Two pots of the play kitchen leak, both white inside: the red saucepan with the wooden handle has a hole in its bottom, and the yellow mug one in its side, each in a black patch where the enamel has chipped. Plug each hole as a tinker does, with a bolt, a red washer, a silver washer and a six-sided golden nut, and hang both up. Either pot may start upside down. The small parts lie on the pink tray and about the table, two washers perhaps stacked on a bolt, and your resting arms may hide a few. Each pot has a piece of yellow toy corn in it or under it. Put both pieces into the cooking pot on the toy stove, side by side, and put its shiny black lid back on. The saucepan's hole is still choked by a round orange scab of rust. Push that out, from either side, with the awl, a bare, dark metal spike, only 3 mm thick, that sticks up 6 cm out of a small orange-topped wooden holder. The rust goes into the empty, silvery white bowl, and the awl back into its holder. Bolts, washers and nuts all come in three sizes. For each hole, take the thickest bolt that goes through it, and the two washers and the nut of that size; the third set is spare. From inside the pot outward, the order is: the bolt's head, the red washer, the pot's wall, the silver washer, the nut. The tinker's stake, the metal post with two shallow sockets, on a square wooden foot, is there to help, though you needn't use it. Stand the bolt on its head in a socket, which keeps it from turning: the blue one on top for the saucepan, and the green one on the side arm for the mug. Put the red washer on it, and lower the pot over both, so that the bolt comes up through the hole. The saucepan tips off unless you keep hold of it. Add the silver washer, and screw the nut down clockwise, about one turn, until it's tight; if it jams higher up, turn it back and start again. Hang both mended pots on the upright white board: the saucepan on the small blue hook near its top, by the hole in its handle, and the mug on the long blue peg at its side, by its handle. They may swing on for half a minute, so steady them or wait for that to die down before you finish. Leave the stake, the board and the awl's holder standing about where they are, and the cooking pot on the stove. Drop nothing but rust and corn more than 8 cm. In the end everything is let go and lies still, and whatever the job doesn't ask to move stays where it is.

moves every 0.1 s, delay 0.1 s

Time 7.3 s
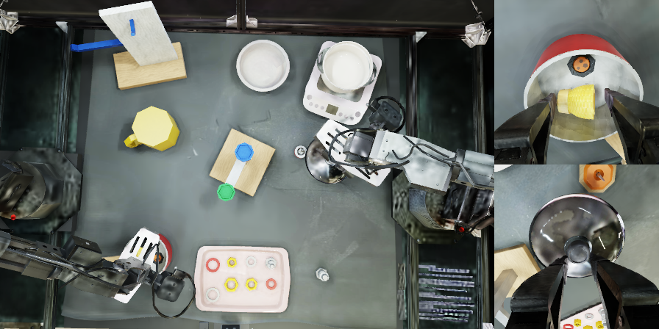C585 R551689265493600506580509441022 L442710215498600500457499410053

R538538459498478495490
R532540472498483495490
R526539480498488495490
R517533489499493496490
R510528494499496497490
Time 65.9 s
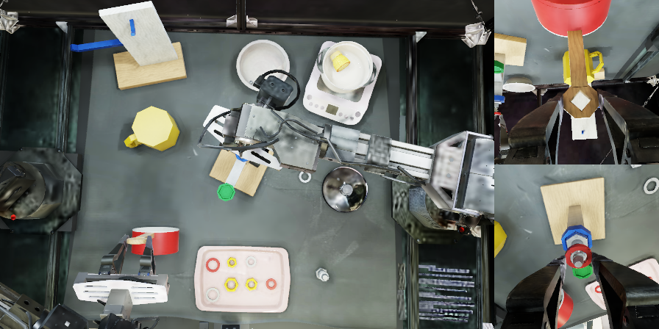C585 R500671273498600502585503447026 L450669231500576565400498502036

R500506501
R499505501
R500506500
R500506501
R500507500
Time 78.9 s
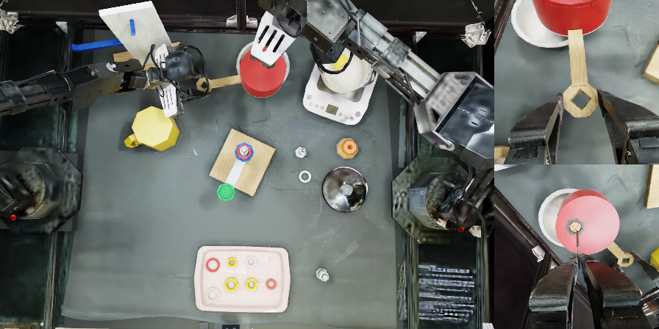C585 R518668325502600502447503415003 L481701313575565513517500401036

R502509501
R501509501
R500509501
R500509501
R501510501
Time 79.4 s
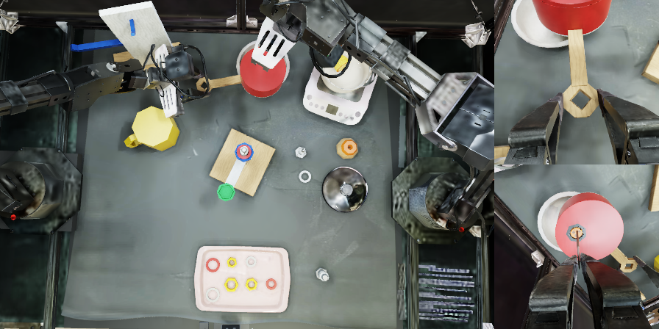C585 R518672325502600502447503415003 L481701313575565513517500401036

R501509501
R500507500
R500505501
R501503501
hold
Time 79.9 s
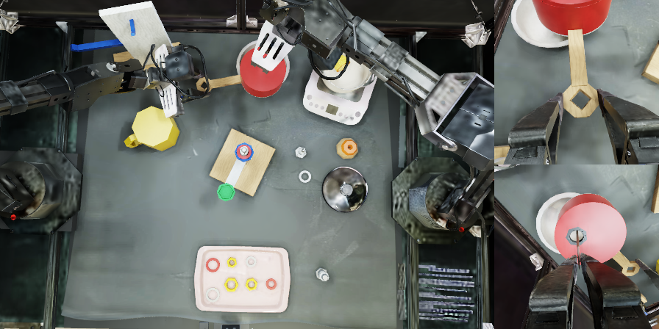C585 R518674325502600502447503415003 L481701313575565513517500401036

hold
hold
hold
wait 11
R500496500
R500493501
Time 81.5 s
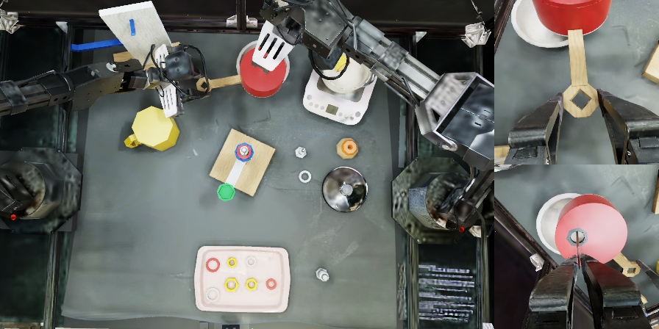C585 R519674325502600502447503415003 L481701313575565513517500401036

R500484500
R498476501
R503471495500494500499
R508469490500488501499
R517473480501479501499 L502496498499501499490
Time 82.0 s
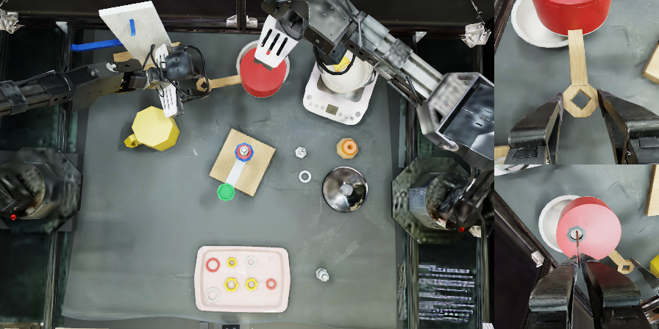C585 R520666323503600501453503412003 L481701313575565513517500401036

R525480471501472501499 L504492497498501498490
R535492463500466501499 L511477491494504494490
R540502456500462500499 L518463487491506489490
R544511452500460500499 L523447476488511486490
R546516450500460499499 L523438469485514484490
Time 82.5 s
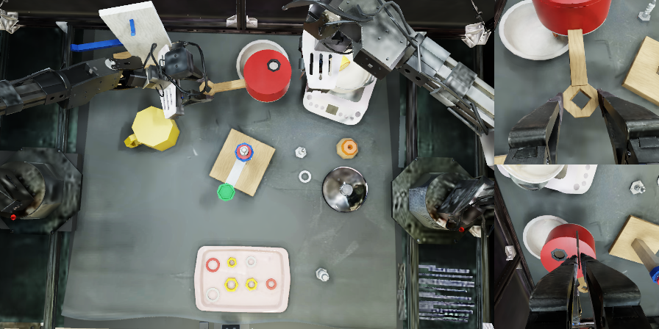C585 R536662308500600503505503400003 L485692307581558499510485402036

R548522452500462499499 L511437464489521488490
R549526453500463499499 L500441462495525492490
R548531456499465499499 L482452468507529498490
R546534459499467499499 L470461472516532501490
R538537467499474498499 L463476482521529504490
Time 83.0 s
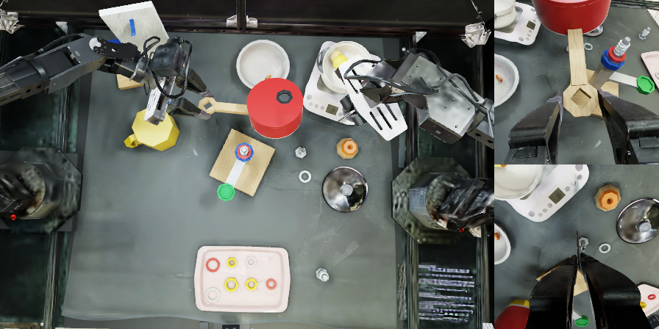C585 R557671288498600504559504419003 L482670290578551464470480407036

R529537473499479498499 L461488489522525506490
R518534482499487498499 L469501495517518505490
R510530489499492498499 L479510499512512503490
R503523494499496498499 L490517502506505501490
R500518496499497498499 L496521501
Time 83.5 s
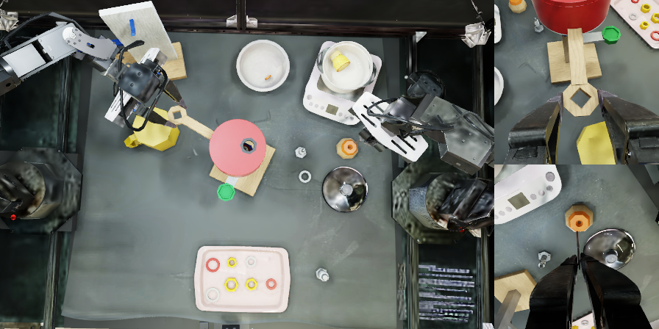C585 R565683280497600504573505432003 L469671287564565458446499416036

R499512498499498498499 L499519502
R499510498498498497499 L501516501
R500508498498499497499 L501509501
R499507498498499497499 L501506501
R499507498499499497499 L501504501
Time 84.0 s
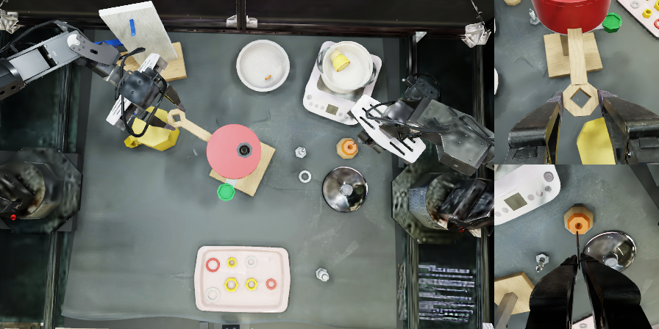C585 R565684280497600504573505432003 L468675287564565459446500416036

R499506498 L502504502
R499505499 L501504501
R499502500 L501503502
L501501501
hold
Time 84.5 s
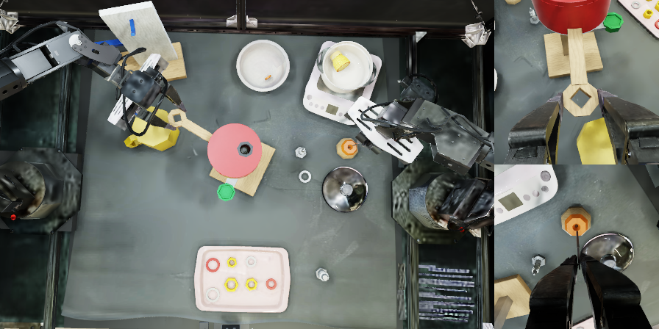C585 R565686280499600503575503433003 L469676287564565459446499416036

hold
hold
R500501500
R499503500
R499505500
R499505500
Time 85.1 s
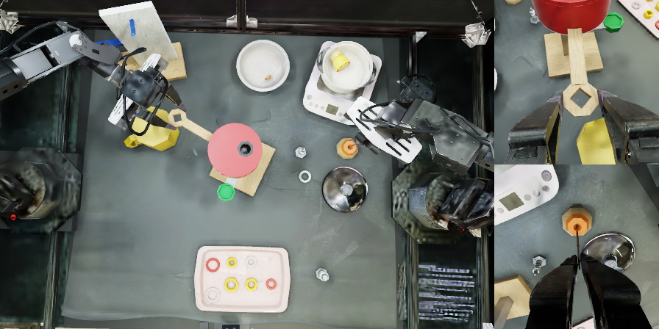C585 R564686280499600504574503433003 L469676287564565459446499416036

R502506498
R502506498
R501506498
R502506499
R502506499
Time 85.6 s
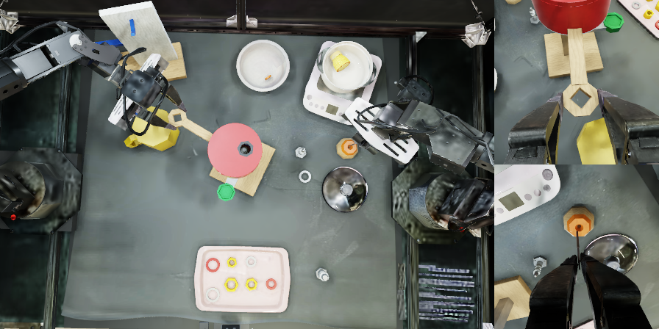C585 R564688280499600504574503433003 L469676287564565459447499416036

R502506498
R501505499
R502506499
R502505499
R502506499
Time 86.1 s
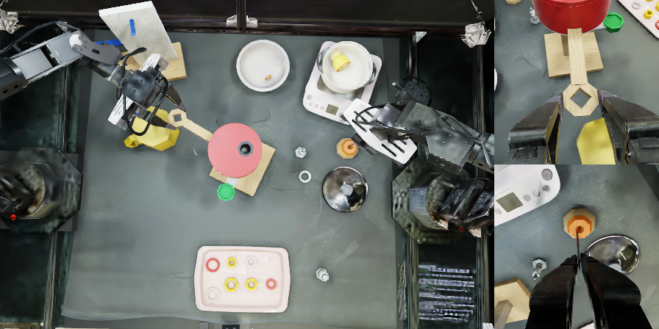C585 R564690280499600504574503433003 L469676287564565459447499416036

R502506499
R503507498
R502505499
R500500500
R500500500
R500499500
hold
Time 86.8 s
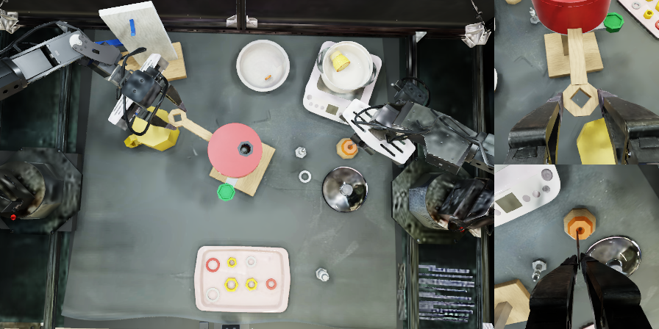C585 R564691280499600504574503433003 L469676287564565459447499416036

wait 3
R501500500
R503500499
R504500498
R504500498
R505503498
R505504498
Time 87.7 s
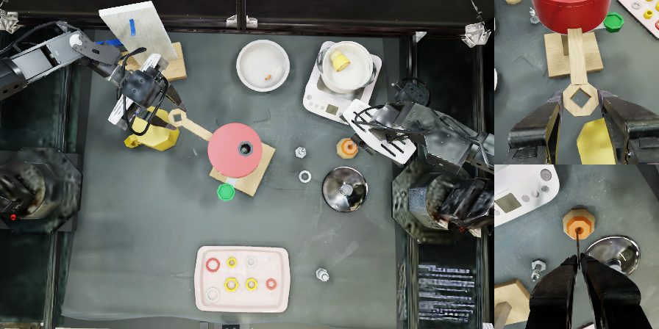C585 R564690280499600503574503433003 L469676287564565459447499416036

R504505499
R503505499
R503506499
R503506499
R503506499
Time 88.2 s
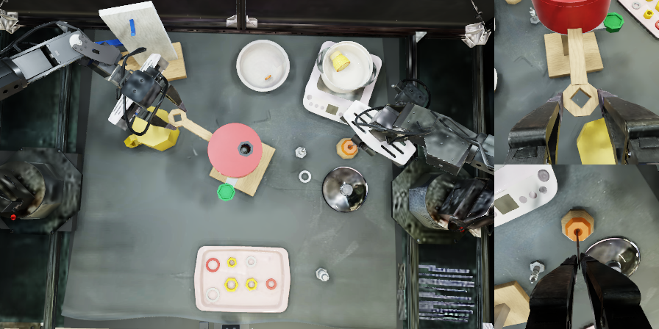C585 R564692280499600504574503433003 L469676287564565459447499416036

R503506499
R503506499
R503507499
R503507499
R503507499
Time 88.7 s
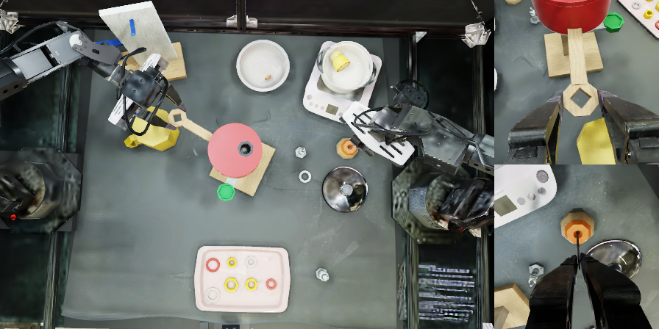C585 R564693280499600504574503433003 L469676287564565459447499416036

R503507498
R503506499
R503506499
R503507499
R503507499
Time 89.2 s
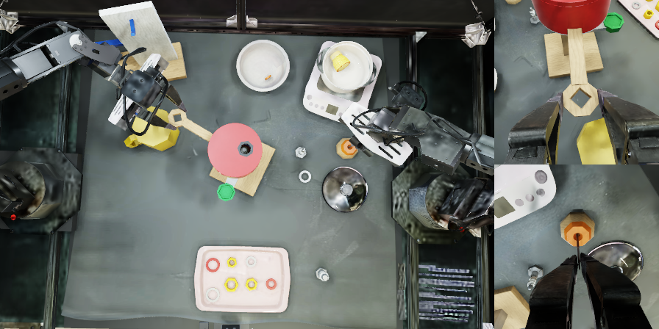C585 R564695280499600504574503433003 L469676287564565459447499416036

R504507499
R503507499
R504507499
R503507499
R500500500
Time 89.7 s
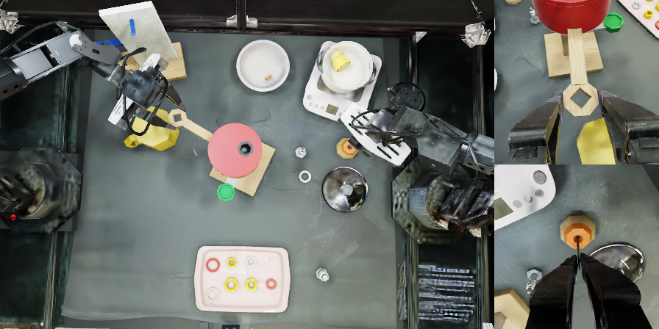C585 R564697280499600504574504433003 L469676287564565459447499416036

hold
R501500500
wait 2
R500500500500500500529 L499503501
R500500500500500500529 L499503500
R500500500500500501520 L498508501
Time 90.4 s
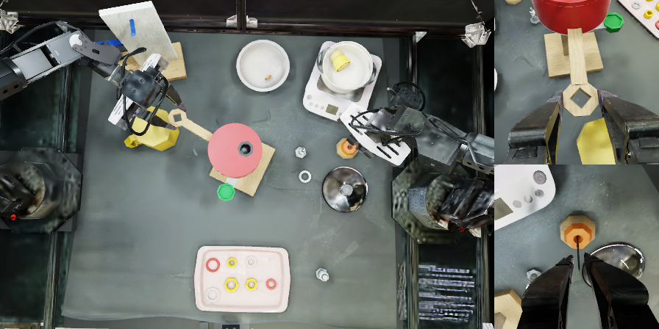C585 R564697280499600503574503433027 L469676287564565459446499416036

L497510501
R500494500 L497512501
R500488500 L497511501
R493482496500494500518 L498509502
R485479493500489500518 L498508502
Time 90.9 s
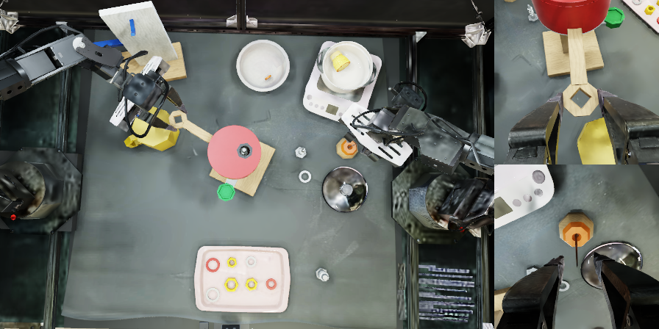C585 R564694279499600503575502434038 L469679287564565458446500416036

R472483483499478500509 L498506501
R462488476498470500500 L498504501
R453500468499464500500 L497504501
R449509464500462501500 L498503501
R456517468500469502500 L498503501
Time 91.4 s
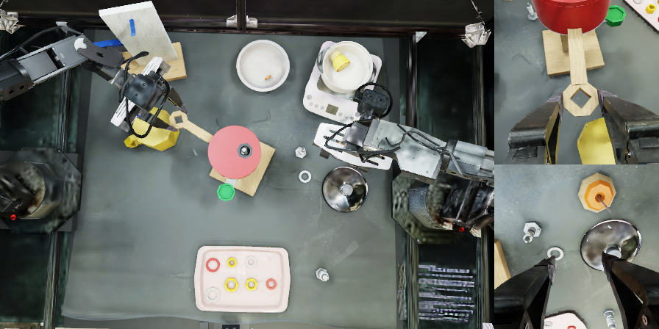C585 R548691268500600501597500474047 L469680287564565458446499416036

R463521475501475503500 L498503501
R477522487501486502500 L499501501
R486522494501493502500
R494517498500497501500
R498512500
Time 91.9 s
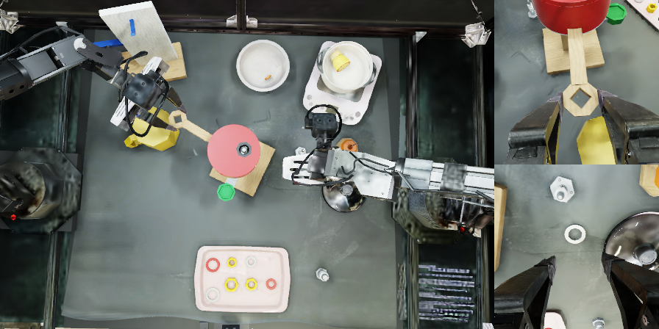C585 R537701261497600501600503495047 L468681287564565459446499416036

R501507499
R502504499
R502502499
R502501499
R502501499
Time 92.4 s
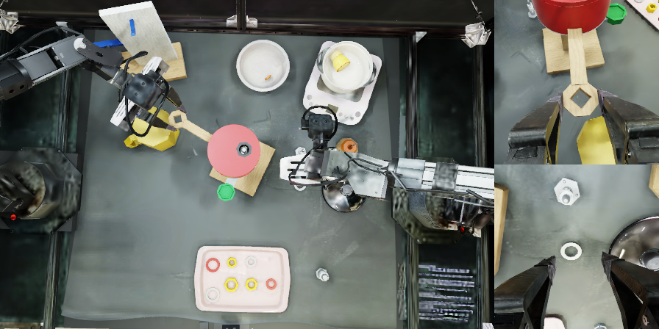C585 R537702261497600501600503496047 L468681287564565459446499416036

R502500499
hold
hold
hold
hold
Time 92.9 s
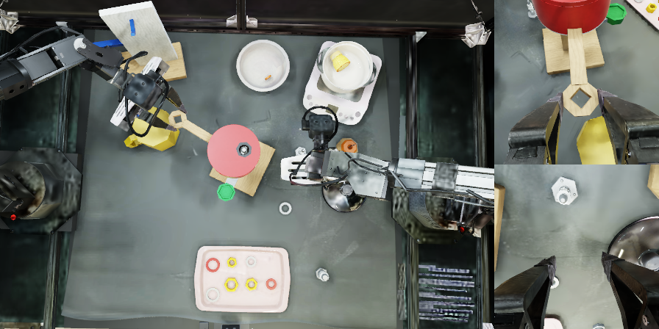C585 R538703261498600501600502496047 L468681287564565459446499416036

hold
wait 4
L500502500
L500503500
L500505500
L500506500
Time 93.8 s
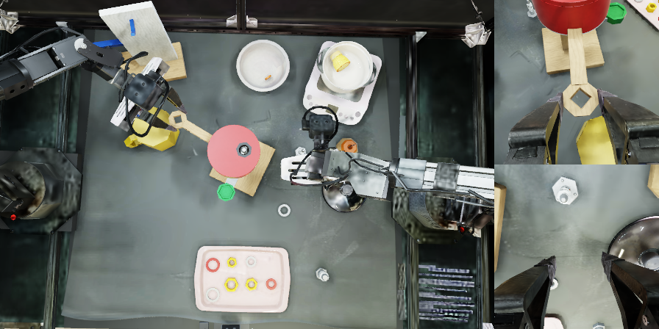C585 R537702261497600501600503496047 L468681287564565458446499416036

L500507500
L500507500
L500507500
L500506500
L500506500
